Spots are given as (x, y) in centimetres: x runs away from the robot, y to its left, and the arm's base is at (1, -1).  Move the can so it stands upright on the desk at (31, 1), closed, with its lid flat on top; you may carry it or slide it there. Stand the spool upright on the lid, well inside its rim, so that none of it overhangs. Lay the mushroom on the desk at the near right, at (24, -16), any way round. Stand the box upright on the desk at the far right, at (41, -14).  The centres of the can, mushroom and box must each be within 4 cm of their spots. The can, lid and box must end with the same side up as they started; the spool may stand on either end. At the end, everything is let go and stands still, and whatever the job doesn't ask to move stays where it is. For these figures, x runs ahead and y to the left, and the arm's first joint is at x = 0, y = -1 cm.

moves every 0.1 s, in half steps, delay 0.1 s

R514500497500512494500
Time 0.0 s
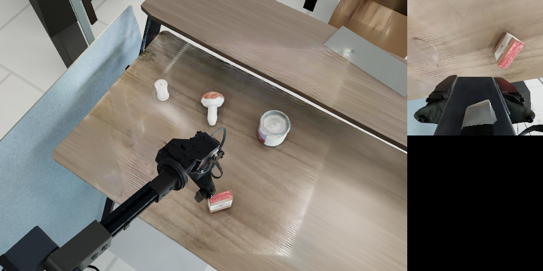C564 R497665306482598495434492575050

R528502494501524492500
R539504489503530490500
R545506487503532488500
R531502490501520492500
R526504492502516494500
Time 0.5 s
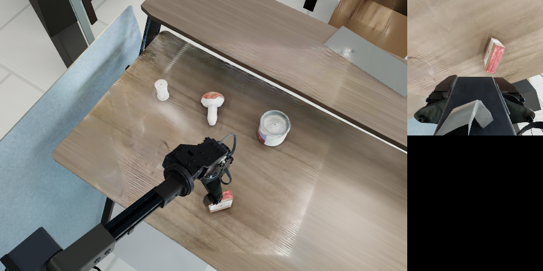C564 R502666304487599498448495585050

R526504494502518494500
R528504494502518494500
R524506494502516494500
R520508495502514494500
R516510495502514496500
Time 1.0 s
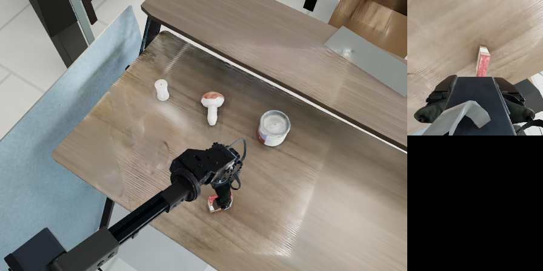C564 R508666303494600501459497591050

R514512495500516496500
R516514495500516496500
R510510497500512498500
R506508498500506500500
R502506498
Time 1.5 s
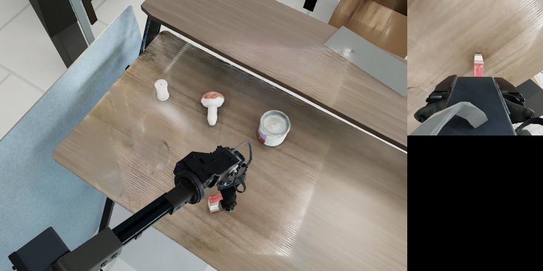C564 R512666303498600502468498595050

R502506500
R502506500
R502506498
hold
hold
hold
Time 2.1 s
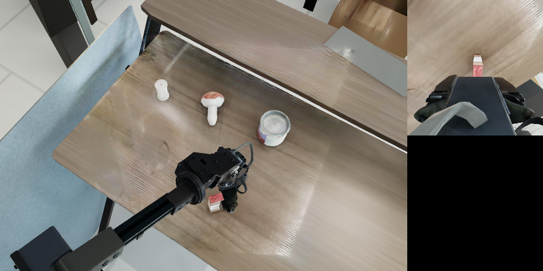C564 R512667302498600502469498595050

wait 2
R498514500
R498526500
R498538498
R498540500
R498534498
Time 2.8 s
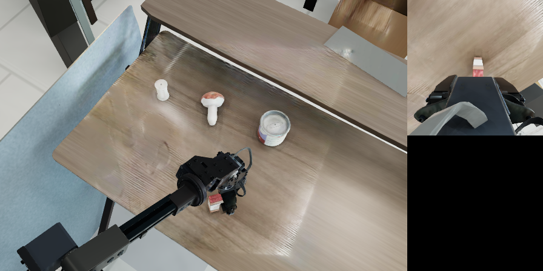C564 R512672303499600502469497595050

R498526498
R498514500500502500460
R500504500500502500460
R500500500500500500471
R500498500500500500490
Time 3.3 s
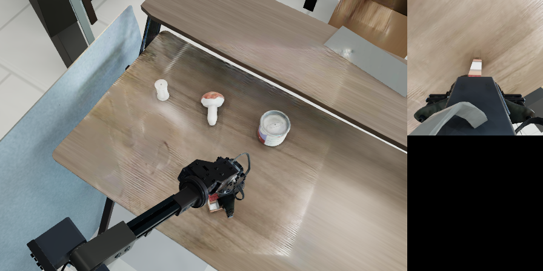C564 R512677302498600502470497595016

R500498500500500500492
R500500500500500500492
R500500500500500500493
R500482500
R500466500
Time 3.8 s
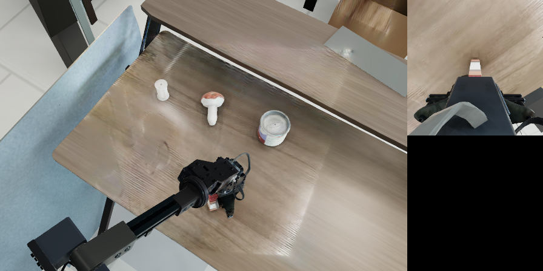C564 R512677302498600502470498595015

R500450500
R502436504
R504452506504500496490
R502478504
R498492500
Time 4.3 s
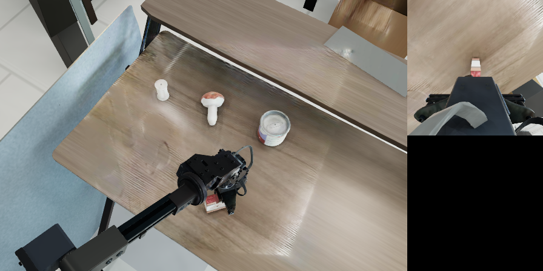C564 R512669302497600501470498595003

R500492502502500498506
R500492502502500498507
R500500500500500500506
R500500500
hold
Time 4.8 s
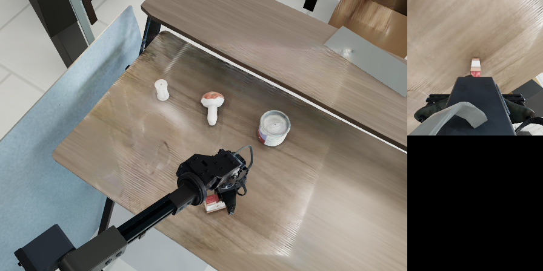C564 R512669302497600501470498595004

hold
R500500500500500500535
R500500500500500500535
R500500500500500500522
R500500500500500500505
hold
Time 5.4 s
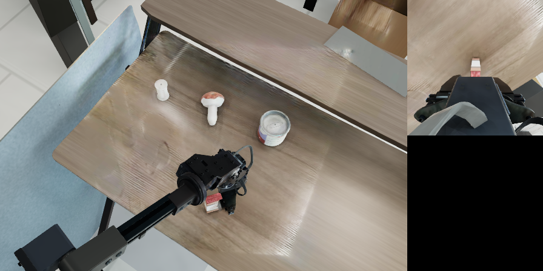C564 R512669302497600501470498595039

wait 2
R490510501500498500500
R482522501502496498500
R484534503
R490542501
R494536502
R496532500
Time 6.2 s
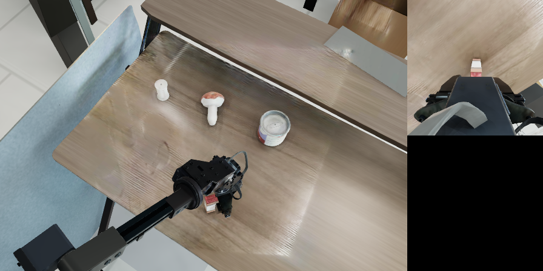C564 R511673302499600503469497595039

R496522500498500502468
R496514500498500502468
R496508500500498502481
R496506500500498500492
R498506500500498500492
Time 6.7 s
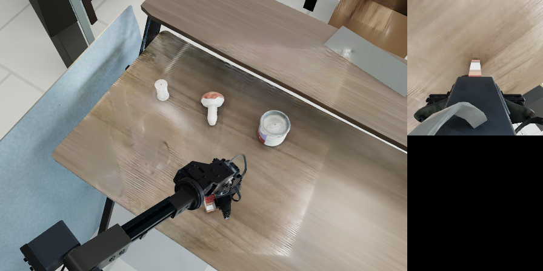C564 R511677302499600503470497595015

R498506500500498500492
R496488500
R498470500
R498452500
R498440502
R504454506
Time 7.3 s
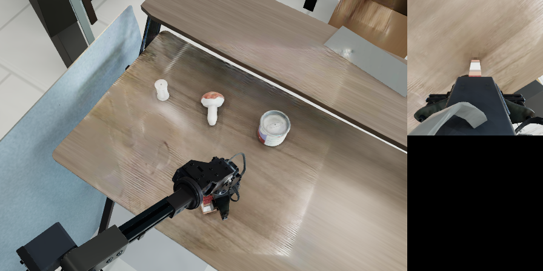C564 R509673301496600500470499595015

R504478504
R502490500
R500490502
R500490502
R500490502
R502492502
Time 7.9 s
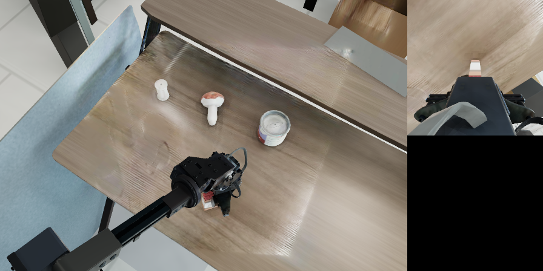C564 R510670301497600501469498595015

R500496500
hold
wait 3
R519500509500498500490
R539500517500496500490
R558506526500496500490
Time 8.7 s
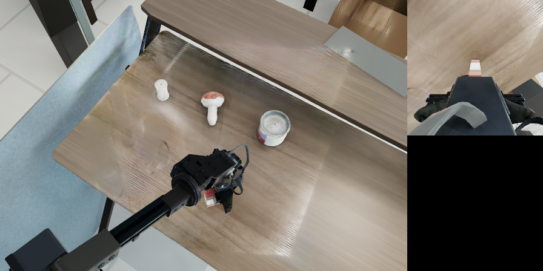C564 R512667303500600503469497595015

R564518528496496504490
R564520526496498504490
R566526524496498502490
R562528522496496502490
R553528516
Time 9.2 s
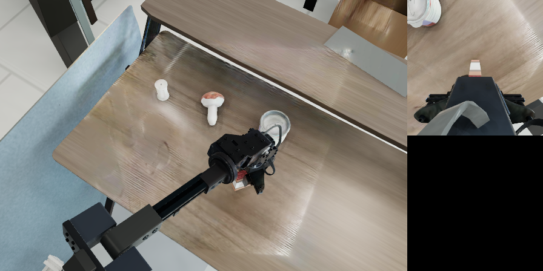C564 R526668312500600503465497594015

R541526511
R531530508498498502490
R522532505
R518530501498498502490
R516526501
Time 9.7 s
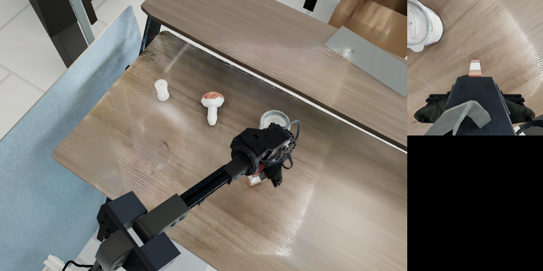C564 R534672316499600502463497593015

R514524499
R510524497
R506524496
R504524496
R504524496
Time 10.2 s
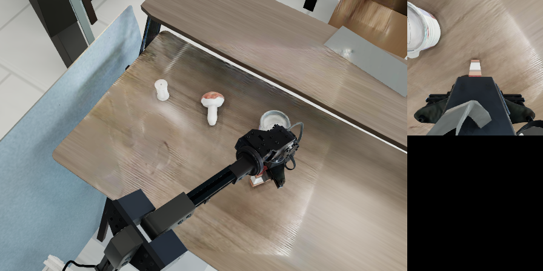C564 R536675316499600502462498593015

R506518496500498502535
R504514496498498502535
R504512494498500502526
R502512494498502502507
R502514496
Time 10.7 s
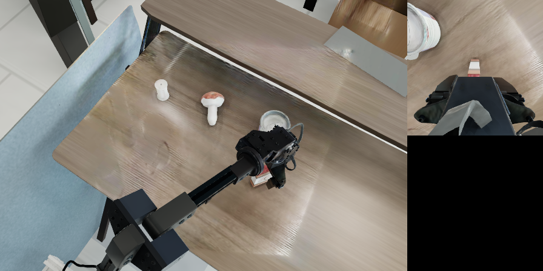C564 R536676316499600502461498592048

R504512494
R502508496
R502504498
hold
hold
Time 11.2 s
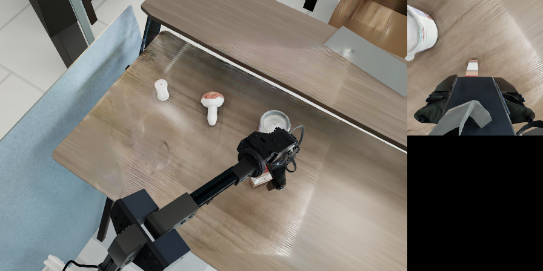C564 R536677316498600502462498592048

hold
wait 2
R500478502
R498456504
R501440510508500493500
R503430516513502489500
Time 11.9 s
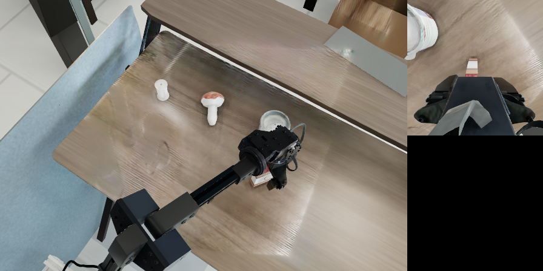C564 R536676316497600500462498592048

R514438533521506481500
R525454548528508474500
R528474556530508474500
R524482561530508476500
R522486565530508476500
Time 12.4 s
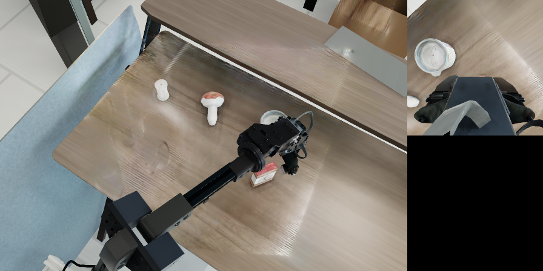C564 R542666321514598516465490593048

R518492561527506478500
R509494540517504487500
R506504534513504491500
R511504537517504489500
R510504533515504489500
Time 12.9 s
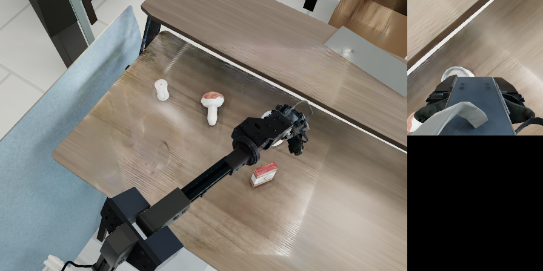C564 R549663333534587535467476591048

R504506528512504493500
R499508522512502493500
R499510516509502491500
R499512512510504493500
R499512512510504493500
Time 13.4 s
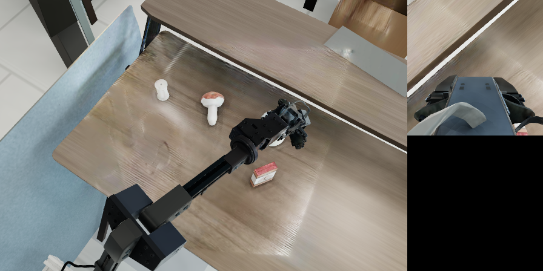C564 R551664339543579544467469589048

R497512514510502493500
R495512512508500493500
R494508506
R494504504
R494500506
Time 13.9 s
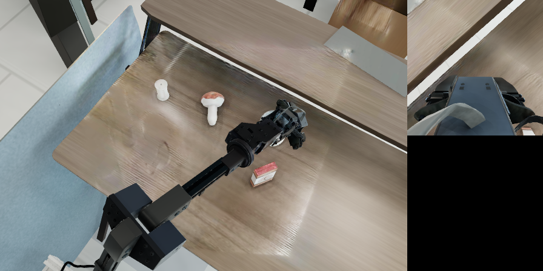C564 R552666340547574548467464587048

R494502504
R496500504
R494502504
R496500502
hold
hold
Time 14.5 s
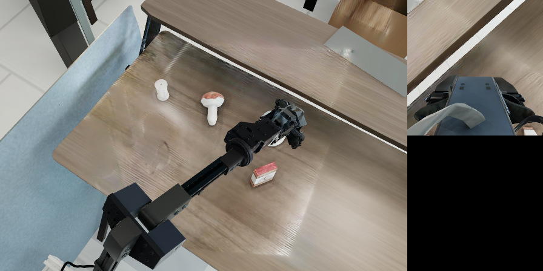C564 R551666341547574548467464587048

hold
R515512507
R527530512500502502500
R536550522
R538558527
R525542516
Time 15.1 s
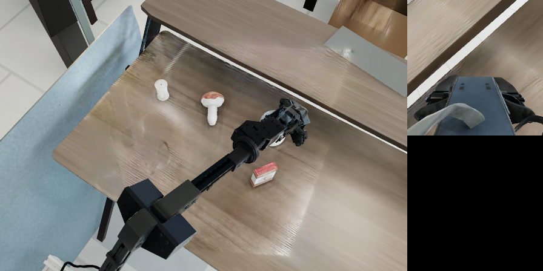C564 R555671344547574548467464587048

R511540513496498504500
R511538517494498504500
R493524509485494513500
R470518496475488522500
R459500491473488522500
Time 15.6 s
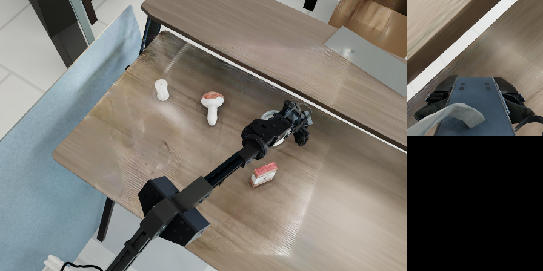C564 R558680347541581543469468590048

R449502493473486522500
R439502492473484522500
R435500490473484522500
R433496490473484522500
R433494488473482522500
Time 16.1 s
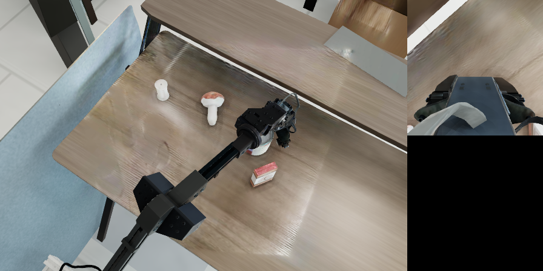C564 R544684344518595524465484592048

R435492486477482518500
R435492484479484515500
R432488477485484511500
R430488473491482509500
R453484483496486504500
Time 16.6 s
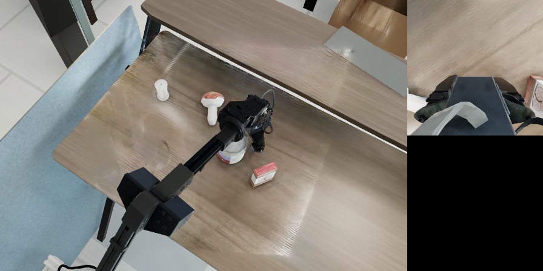C564 R527685338501600505455496589049

R457482483498488502500
R446486474496486504500
R456486479496488504500
R455484481500490500500
R448488471502490498500
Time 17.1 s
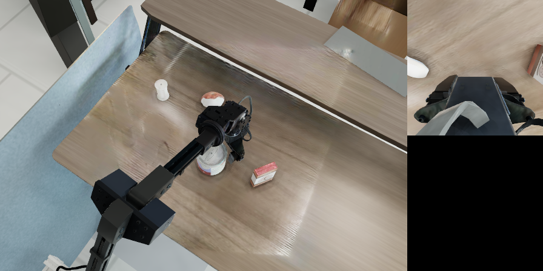C564 R515685332497600500448498585049

R456488477502492500500
R465486484504492500500
R467488482504492498500
R467488480502492500500
R471488486502494500500
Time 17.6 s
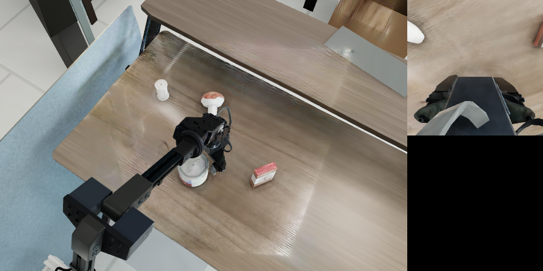C564 R505684326496600499444499583049

R483490493504496498500
R486490495504494498500
R485492493
R487492493
R488492495502494500500
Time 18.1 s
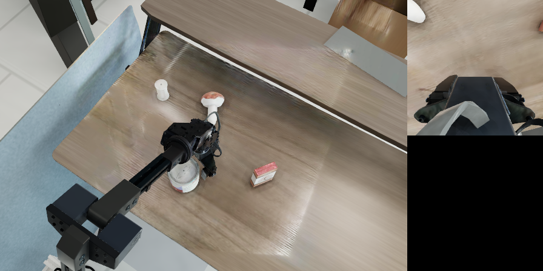C564 R501684323497600500441498581049

R487492493
R488492495
R490492497
R496492500
R498492502
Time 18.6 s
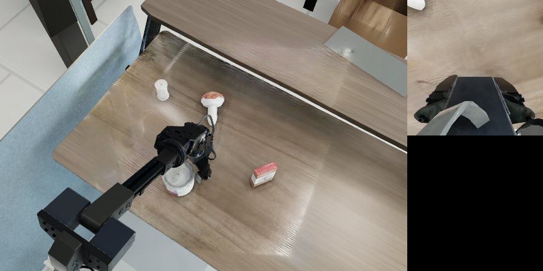C564 R498684322497600499440498580049

R500494502
R500494502
R500494502
R500496502
R500496502
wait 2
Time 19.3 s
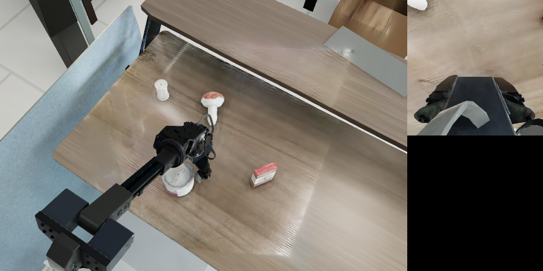C564 R498683322497600500439498580049

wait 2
R515492509
R531484520
R527464516500498500500
R515448507498496502500
R511454519500482500500
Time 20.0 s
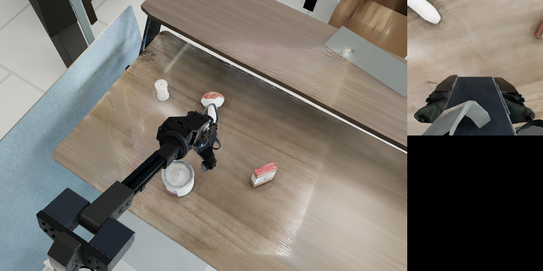C564 R501677325498600501436498577049

R513462539502470496500
R511478549502466498500
R510496553500466498500
R506510556498464500500
R504514556498462500500
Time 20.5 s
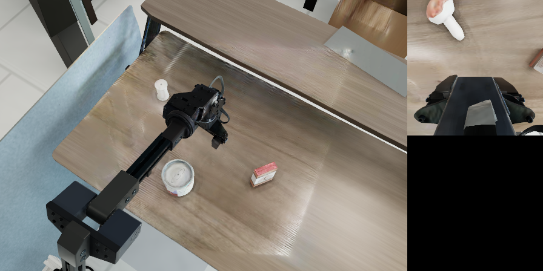C564 R504668335500600504418498557049

R506516558498464498500
R508516554498466498500
R502518534498480500500
R502518526498484500500
R504514528498480500500
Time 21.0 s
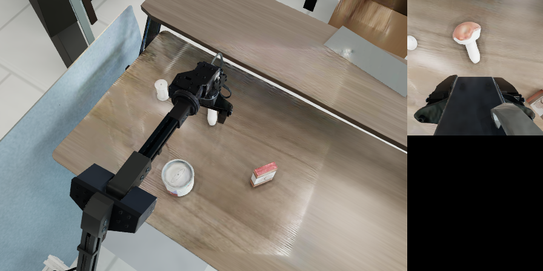C564 R506669347501600506405499533049

R504514530498482500500
R502516524496486500500
R499518516496486500500
R499518514498486502500
R501518512498488502500
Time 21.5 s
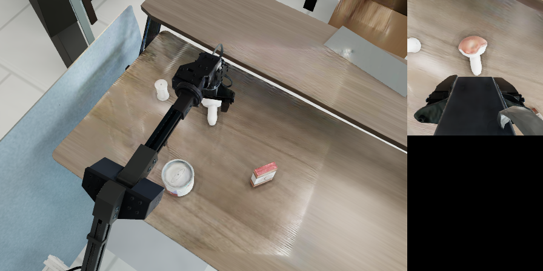C564 R506670353502600507402501518049

R503518512498488500500
R501520510496488500500
R499516508496490502500
R498514504
R498512502
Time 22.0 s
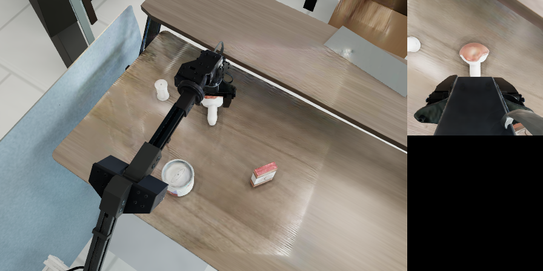C564 R507672356502600507400502508049

R500508500
R500510498
R500510498
R498510498
R500506498
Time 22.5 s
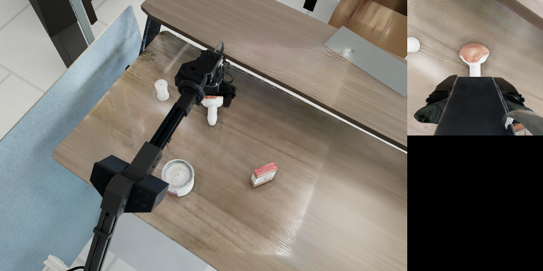C564 R507672356502600506400501507049

hold
hold
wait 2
R504520498
R508542495
R508560497
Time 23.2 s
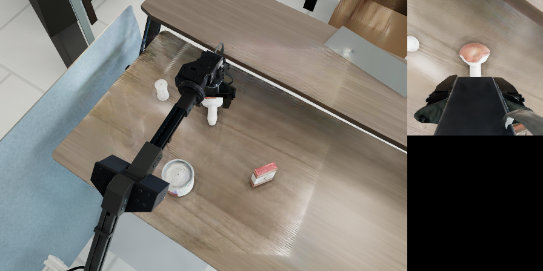C564 R507673356502600506400501507049

R504570498
R502558498
R500546498
R502524500500500498460
R502510498500502498460
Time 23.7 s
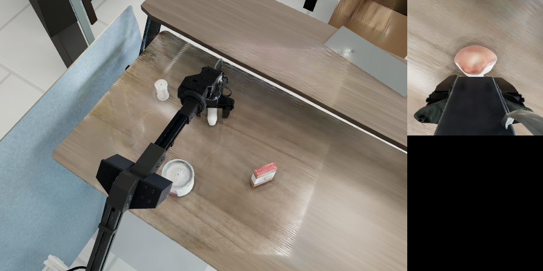C564 R507687357502600505400501506042

R500502498500502500471
R502502500502502500490
R500502500502502500494
R502502498500502500494
R502500500500500500495
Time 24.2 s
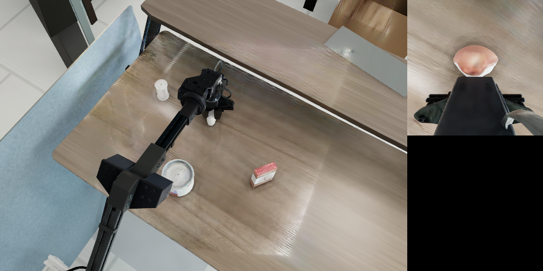C564 R507688357502600506400501506012

R500482498
R500464500
R500450500
R502438500
R502452504
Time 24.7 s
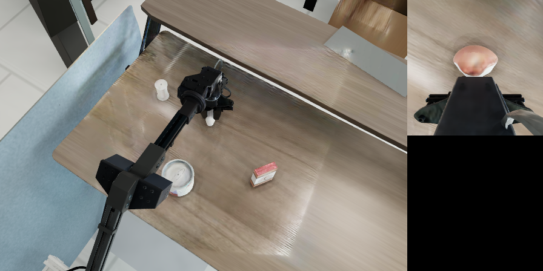C564 R507684355500600503400500506012

R500474506
R500490502
R500492502
R502492500
R502494500
R500494502
R500494502
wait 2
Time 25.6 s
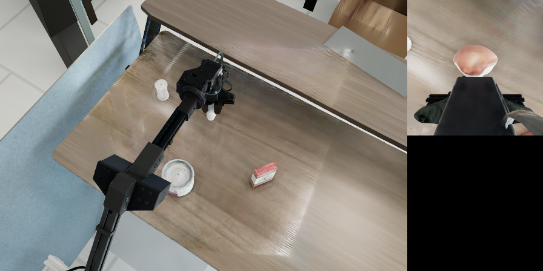C564 R507680356501600505400501506012

hold
R503498478500504500490
R505498454500508500490
R510494437502510500490
R515494427502510500490
R519494421502510500490
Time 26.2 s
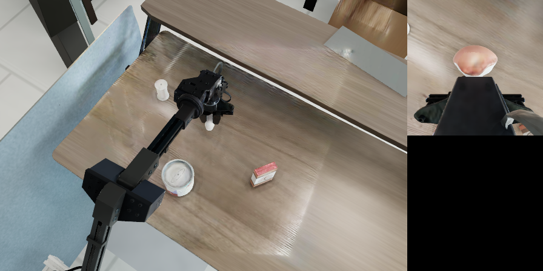C564 R507680347501600504400500509012

R515494451502506498490
R513496451502504498490
R512502437502504500490
R509502423500506500490
R514498445500508498490
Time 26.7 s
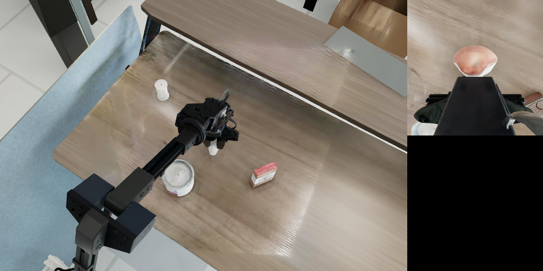C564 R508679334501600504401500513012

R512496447500506500490
R512502437502506500490
R511502423502506500490
R512500445500506500490
R512500447500508498490
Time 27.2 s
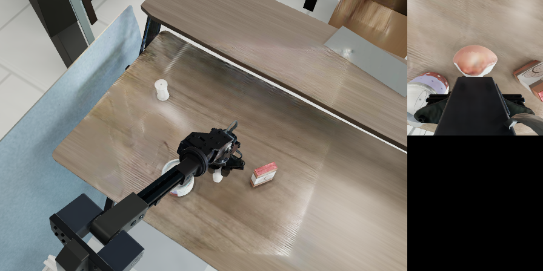C564 R511679317501600504402501518012

R512504435502506498490
R511504423502506500490
R512500445502508500490
R512502447500508500490
R512506435500506498490
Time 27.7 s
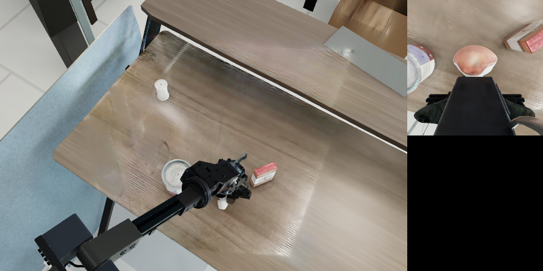C564 R513680303502600504402501522012

R509508423500508500490
R510504443500506500490
R510504445502506498490
R508510437502506498490
R507512431500510500490
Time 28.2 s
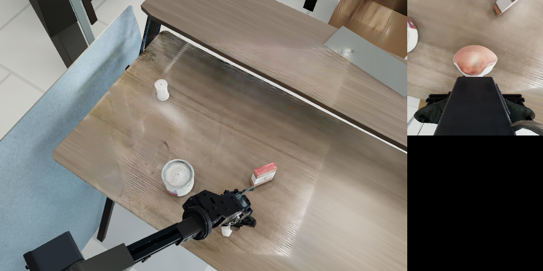C564 R515681291503600504403502524012

R508508445500510500490
R507512457502508500490
R506516468502506500490
R500518472500506502490
R501514478
